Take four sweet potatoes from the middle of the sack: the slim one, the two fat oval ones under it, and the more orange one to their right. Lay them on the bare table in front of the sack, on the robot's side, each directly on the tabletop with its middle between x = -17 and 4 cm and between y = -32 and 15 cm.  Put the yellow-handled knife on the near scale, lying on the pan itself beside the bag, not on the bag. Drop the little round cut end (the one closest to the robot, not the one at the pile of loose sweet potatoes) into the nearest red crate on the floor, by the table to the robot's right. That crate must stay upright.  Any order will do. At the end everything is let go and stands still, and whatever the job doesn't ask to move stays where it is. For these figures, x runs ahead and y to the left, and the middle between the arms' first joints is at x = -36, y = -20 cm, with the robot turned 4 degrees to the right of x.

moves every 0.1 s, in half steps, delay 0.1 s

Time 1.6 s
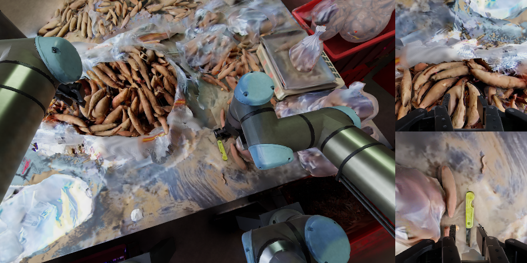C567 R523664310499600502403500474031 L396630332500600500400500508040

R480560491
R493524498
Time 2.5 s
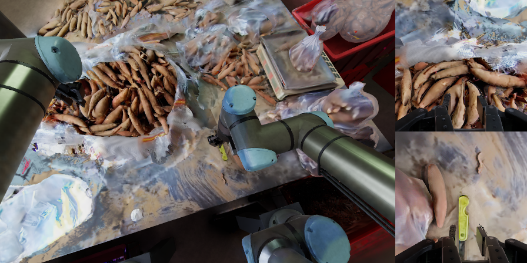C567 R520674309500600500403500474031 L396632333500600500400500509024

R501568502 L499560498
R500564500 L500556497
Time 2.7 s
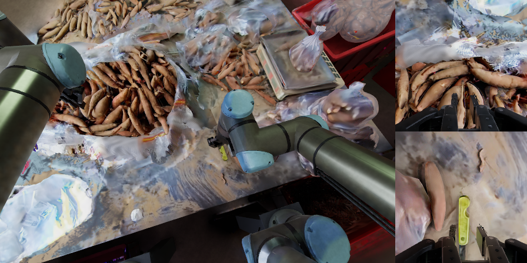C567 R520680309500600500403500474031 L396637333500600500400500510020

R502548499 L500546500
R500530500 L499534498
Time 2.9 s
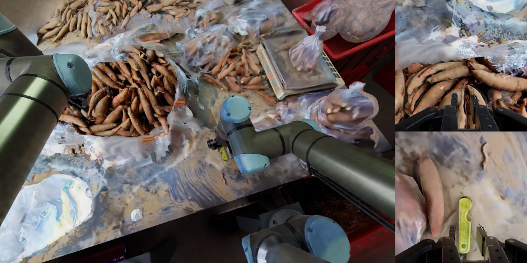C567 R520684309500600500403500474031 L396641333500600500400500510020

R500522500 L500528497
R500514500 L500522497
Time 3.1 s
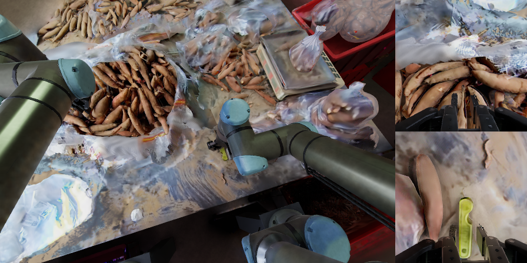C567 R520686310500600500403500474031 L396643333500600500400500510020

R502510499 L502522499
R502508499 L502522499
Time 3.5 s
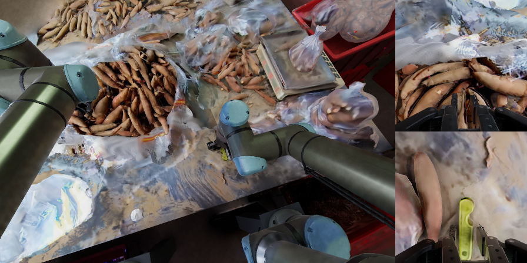C567 R520688309500600500403500474031 L396647333500600500400500510020

R500506500 L502506499498500501480
R502504499499500498469 L500504497500500500481
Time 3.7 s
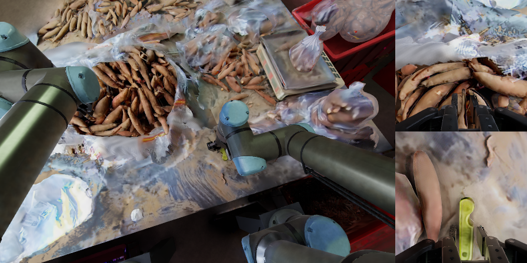C567 R520689309500600500403500474031 L396647333499600500400500509012

R500502500499500498469 L500502500500500500489
R500502500499500498470 L500502500500500500489
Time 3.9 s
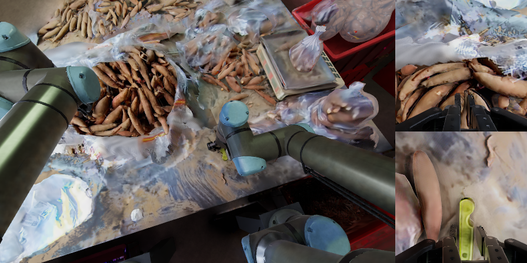C567 R521689309500600500403500474021 L396647333500600500400500510011

R500500500500500500479 L499502498498500501489
R500500500500500500479 L499494498
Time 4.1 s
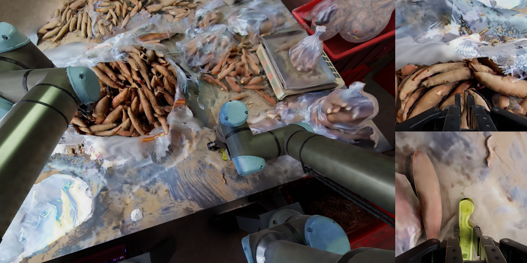C567 R520689309500600500403500474021 L396647333500600500400500510011

R500500500500500500479 L499486498
L500476500
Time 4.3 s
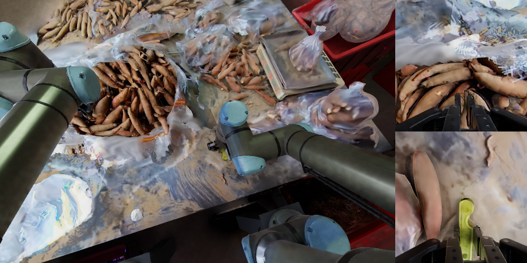C567 R520689309500600500403500474021 L396647332499600499400499510011

L501468502
R500492500 L501450502
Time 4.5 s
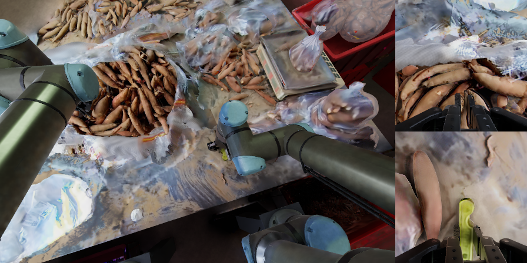C567 R520689309500600500403500474021 L396644332499600499400499510011

R500486500 L500436500
R500474500 L501440502
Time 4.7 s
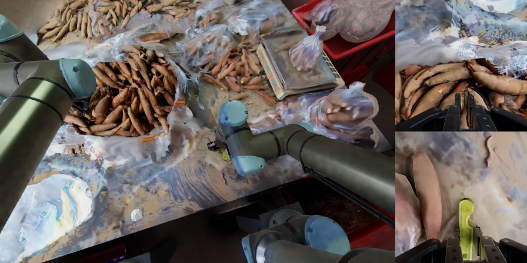C567 R521688309500600500403500474021 L396639332499600499400499509011

R500470500 L501456502
R498452501 L501478502
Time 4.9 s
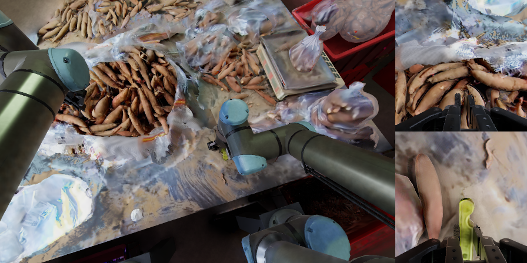C567 R521685309500600500403500474021 L396635332499600499400499509011

R498440501 L501488502
R500442503 L500496500
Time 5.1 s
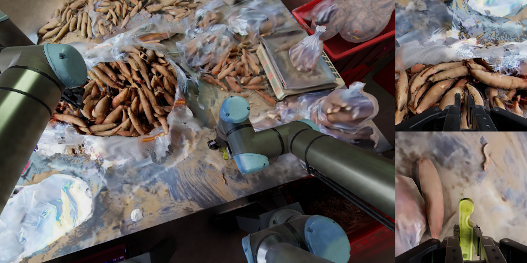C567 R521682309500600499403500474021 L396634332499600499400499509011

R501458502
R501480502
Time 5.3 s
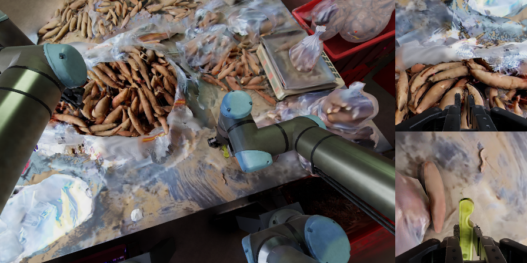C567 R521676309500600500403500474021 L396634332499600500400499509011

R498490501
hold
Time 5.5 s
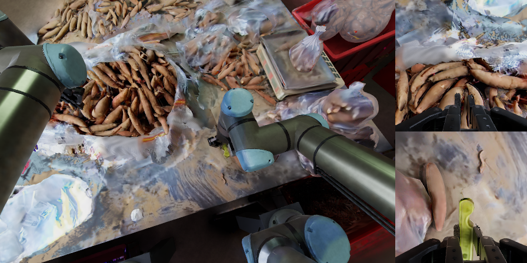C567 R521675309500600500403500474021 L396634332499600500400499509011

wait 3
R504482499 L504500486
R509466498 L507502474
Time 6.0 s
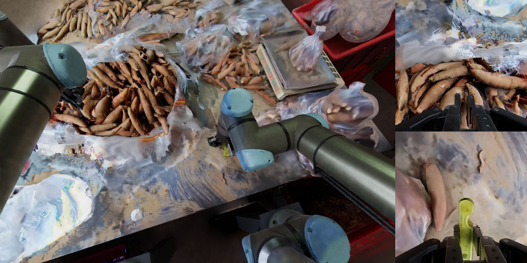C567 R520675309500600500403500474021 L396634332499600500400499509011

R527426501500502500490 L515506433499494498490
R539398504 L522508407499490498490
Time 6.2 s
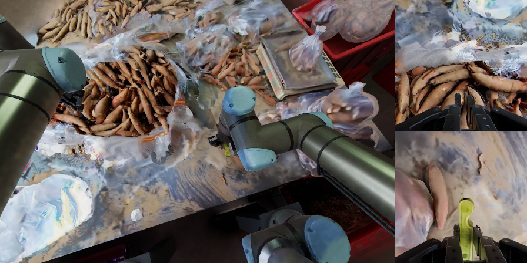C567 R522670309500600499403500474021 L397634328499600500400499509011

R573388523501504502490 L531512374500486500490
R597400539501506502490 L533516367500484500490
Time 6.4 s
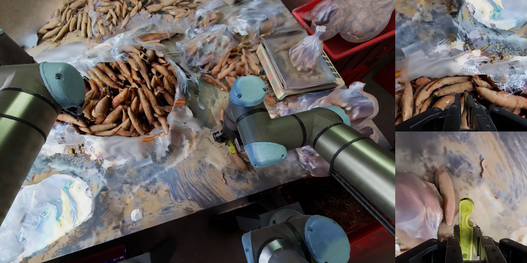C567 R527659310500600500403500475021 L400635317500600500400500505011

R622428560500508500490 L534526358500480500490
R628446571500506500490 L532530362500478500490
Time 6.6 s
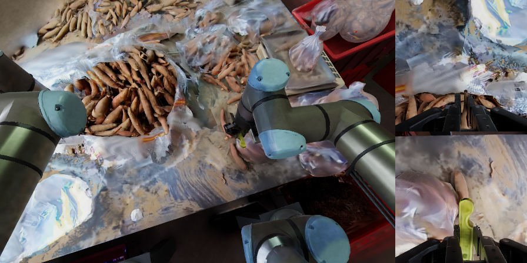C567 R538651315500600500403500477021 L403637304500600500400500499011

R624466587500506500490 L533540364500476500490
R615470599500506500490 L533546367500476500490
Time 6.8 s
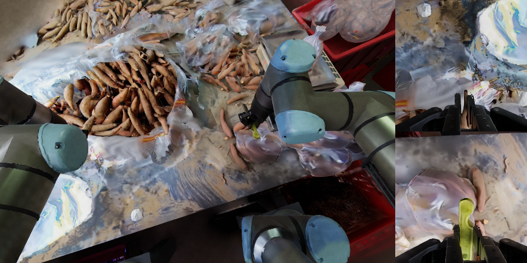C567 R550648322500600500402500479021 L406640292500600500400500491011

R597476617500508500490 L532556370500474500490
R587482628500508500490 L534560371500474500490
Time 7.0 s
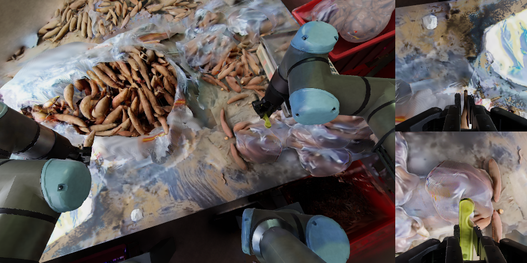C567 R559645332500600500402500481021 L409644280500600500401500484011

R579486637500508500490 L532564372500474500490
R579486637500508500490 L532564372500476500490
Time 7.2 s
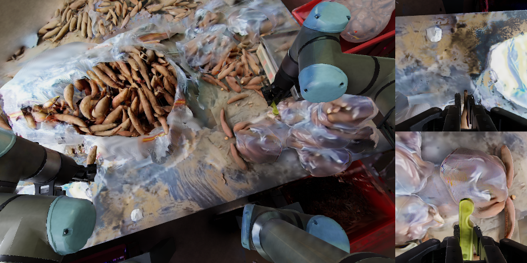C567 R566644345500600500401500484021 L412650268500600500403500475011

R578488635500506500490 L529568378500478500490
R579490634500506500490 L527572382498480501490
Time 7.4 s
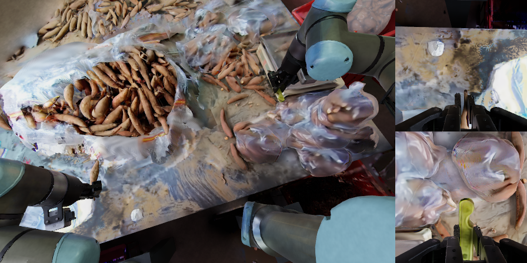C567 R573642357500600500401500486021 L414656257500600500405500468011

R585520622500506500490 L521594410498484501490
R592546611 L519614435498486501490
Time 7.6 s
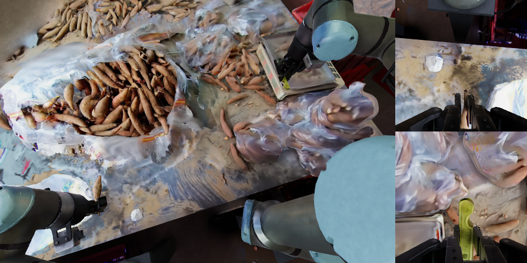C567 R581642369500600500401500488021 L417663247500600500407500463011

R584574583 L510614465500490500490
R574578568500502500490 L506602479500494500490
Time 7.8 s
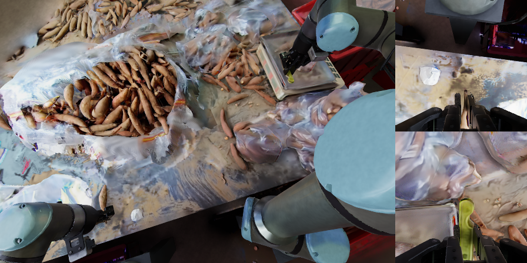C567 R587647376500600500401500489021 L418672244500600500408500460011

R544574534 L501572492
R521562516 L501556494
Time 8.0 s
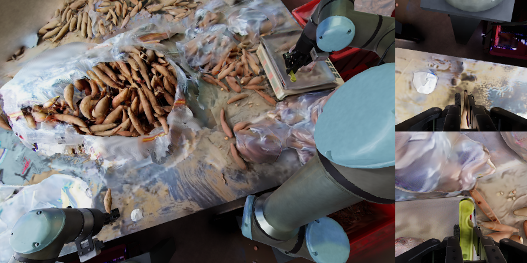C567 R594655382500600500401500490021 L418682243500600500409500459011

R503544500 L500534497
R502536499 L500530497
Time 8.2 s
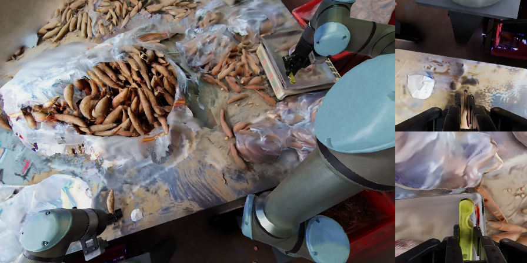C567 R594659382500600500401500490021 L418685243500600500409500459011

R502520499500500500516 L499516498498500501516
R502510499500500500516 L499508498498500501516
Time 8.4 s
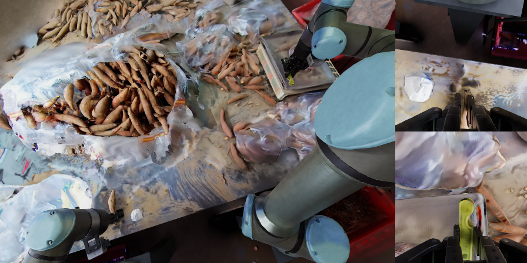C567 R594661382500600501401500490021 L418687243500600500409500459011

R502504499497500500516 L499502498500500500516
R502504499497500500509 L499500498500500500507
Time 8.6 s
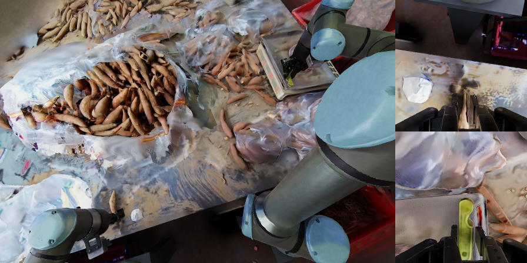C567 R594662382500600500401500489037 L418687243500600500409500459027

R500490500 L499486498
R500476500 L499472498
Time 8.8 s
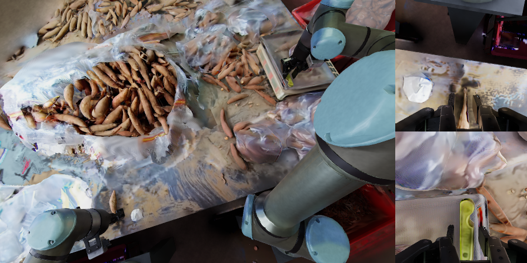C567 R594662382500600500401500490036 L418687242500600500409500459027

R493444495 L500434503500502500520
R487422490 L498408504501504502520
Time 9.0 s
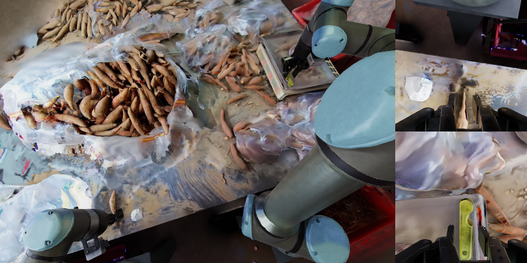C567 R594658382500600499401500489036 L418682242500600500409499459027

R473406480 L495390519503512503520
R467406476 L493392532505518506508
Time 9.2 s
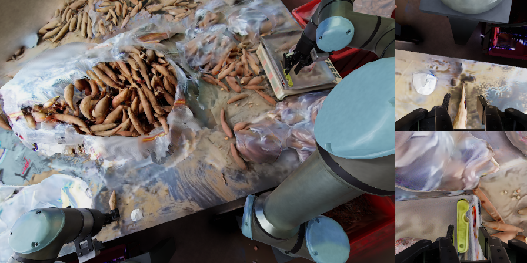C567 R592650380500600499401500489036 L418672243499600500408499461047

R471428477 L487410573506528508500
R480450485 L483424599509532511500
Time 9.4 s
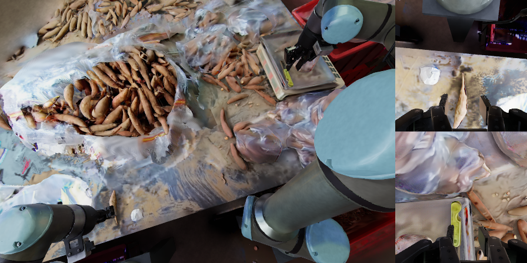C567 R589642378500600499401500489036 L417663248497600503405498469047

R492480494 L478436624510538512500
R496490498 L478434627511542514500
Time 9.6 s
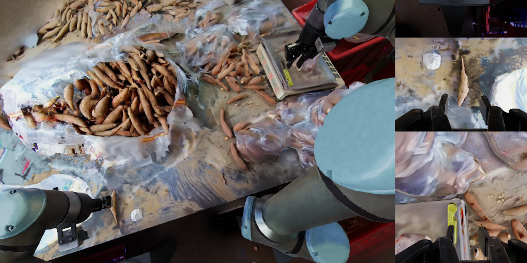C567 R588640377500600499401500489036 L415657259494600506402495480047

L477436633511548514500
L477436633511550517500
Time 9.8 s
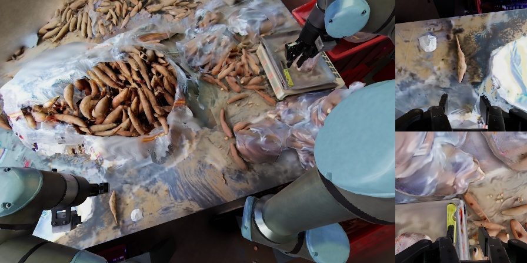C567 R588640377500600499401500489036 L413651271490599511401491494047

L479438634511550517500
L480442636513550515500
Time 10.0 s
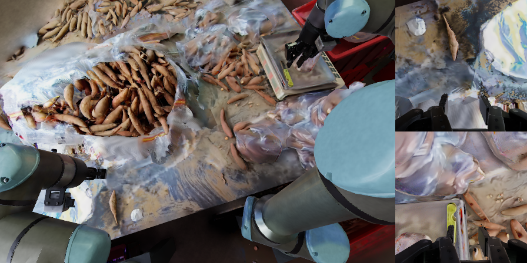C567 R588640377500600499401500489036 L412645283487598517402486510047

L481452640513548515500
L481460643513548515500
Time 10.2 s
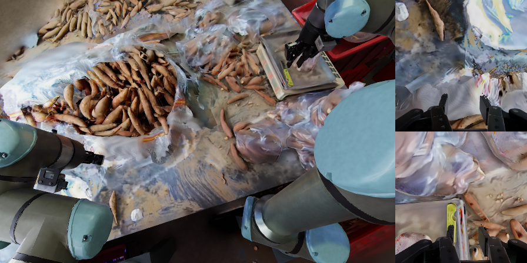C567 R588640377500600499401500489036 L410640296486596523405481525047

L482472645510542515500
L483480646510540512500
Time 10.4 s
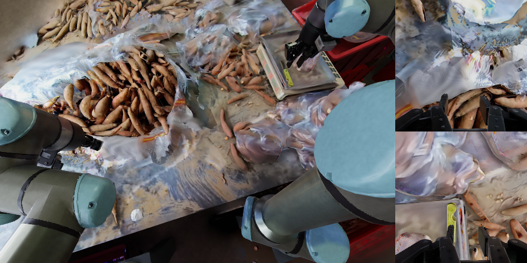C567 R588640377500600499401500489036 L408637309485595528411475537047

L487490638508532509500
L489496628506526508500
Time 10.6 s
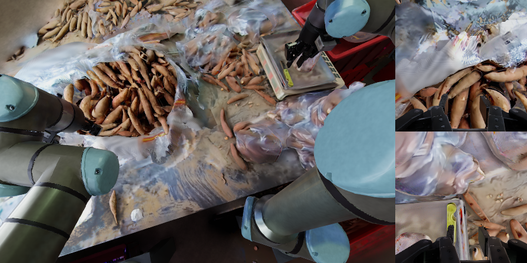C567 R588640377500600499401500489036 L407636322485593533416471546047

L493500592504516505500
L494502562503508503500
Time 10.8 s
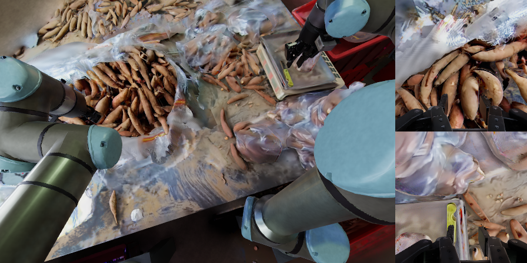C567 R588640377500600499401500489036 L407636333486593535420468551047

L496500527
L497500513
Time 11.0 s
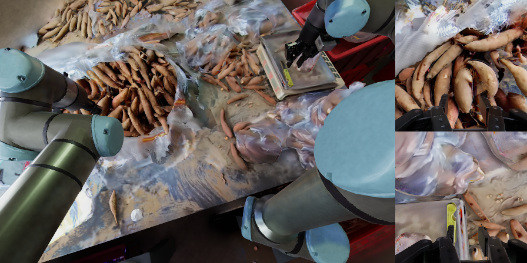C567 R588640377500600499401500489036 L406636336486592535420468551047

hold
hold
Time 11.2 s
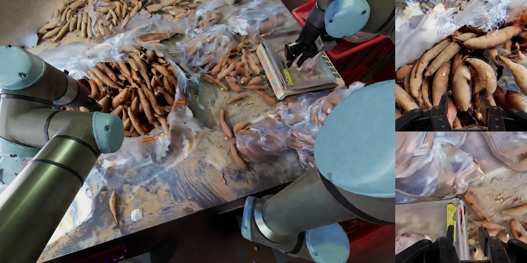C567 R588640377500600499401500489036 L406636336486592535420468551047

hold
L497514503
L496524508
L493544514
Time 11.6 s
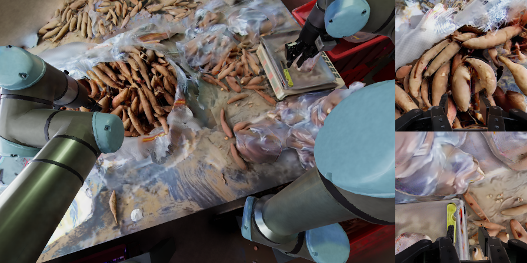C567 R588640377500600499401500489036 L406638336486592536420468551047

L491554518
L491556518
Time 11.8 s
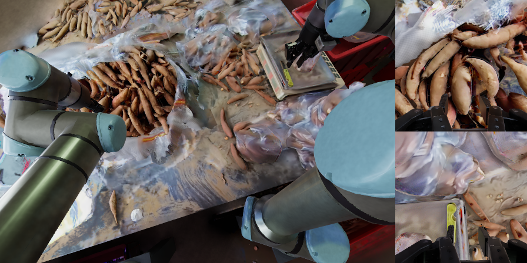C567 R588640377500600499401500489036 L405642338486592536420468551047

L494546515
L496532511
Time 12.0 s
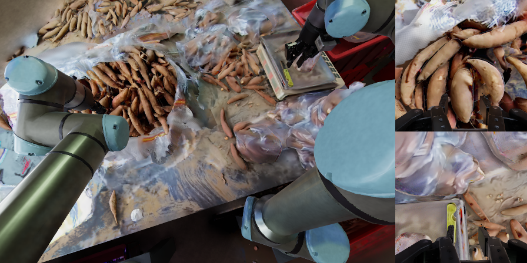C567 R588640377500600499401500489036 L405646340486592536420468551047

L496524508
L497520505
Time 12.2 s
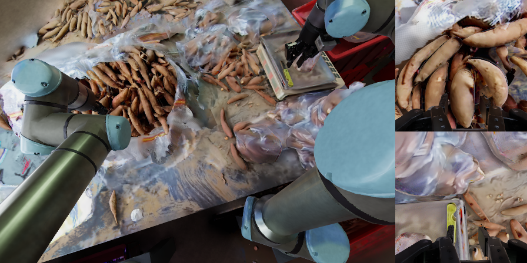C567 R588640377500600499401500489036 L404648341486592536420468551047

L497520505
L498520504
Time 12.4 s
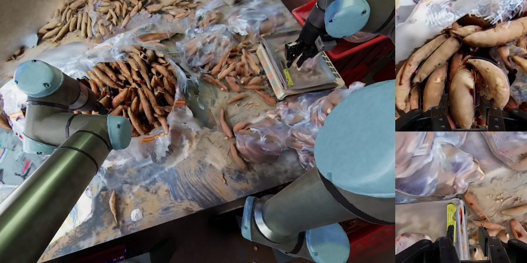C567 R588640377500600499401500489036 L404650341486592536420468551047

L498520504
L500512503500500500460
